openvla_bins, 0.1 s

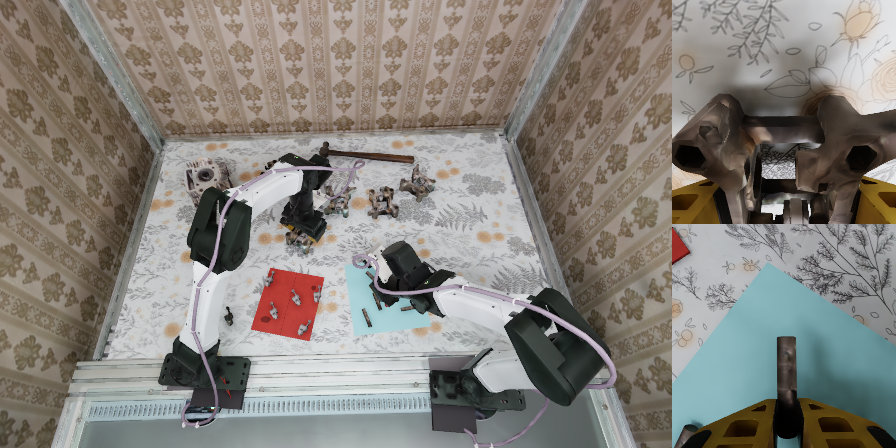R 106 146 960, -37 8 92, 73 -58 35, 9. L -86 24 1044, -2 58 81, 87 40 -27, 53. Camera 946, -3 -52 -85

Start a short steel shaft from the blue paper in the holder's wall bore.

128 128 128 128 129 128 0 129 132 131 129 134 137 35
